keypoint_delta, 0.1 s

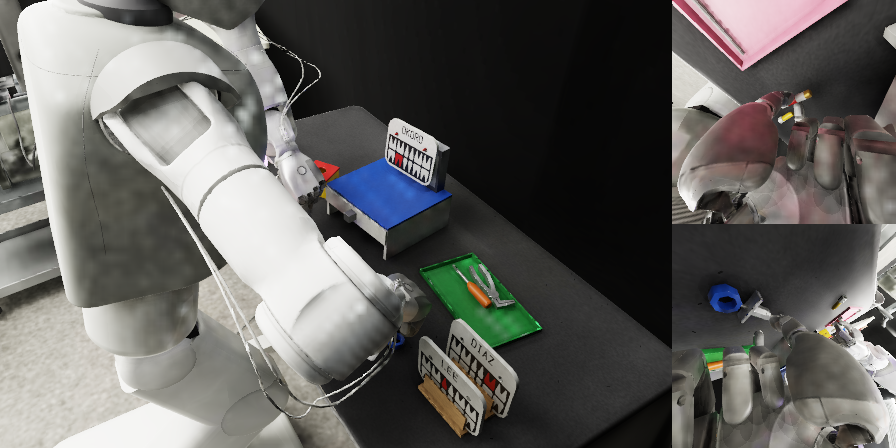R 96 773 681, -11 93 35, -95 0 -30, 21, tips -49 -78 196, -46 -106 194, -30 -74 98, -9 -79 96, 11 -86 85. L -89 785 949, 4 99 -12, 82 -10 -56, 7, tips -44 87 191, -46 103 193, -25 80 101, -5 81 94, 14 86 83. Camera 819, 0 63 77, 100 0 0

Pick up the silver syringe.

R500500500504500501495500498t500500500i500500500r500500500 L505500505498502518502498495
